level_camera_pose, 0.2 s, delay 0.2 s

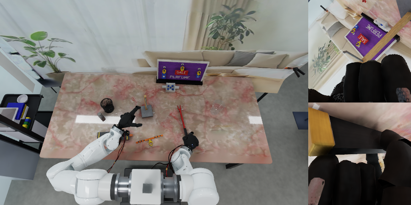R 227 1304 388, -35 55 76, -93 -8 -36, 12, tips 6 -144 185, 13 -154 178, -26 -133 97, -14 -131 88, 7 -125 77. L -99 1141 458, 93 35 9, -7 -7 99, 91, tips -94 90 187, -71 205 187, -41 124 94, -31 125 85, -12 122 85. Camera 1326, 0 89 45, 100 0 0
R557826347465555576407492464012t500500500i500500500m500500500r500500500l500500500 L475785365593535509493493599091t500500500i500500500m500500500r500500500l500500500

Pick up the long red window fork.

R557822347465555576407492463000 L480786364592538504499492600047t535529508i527463503
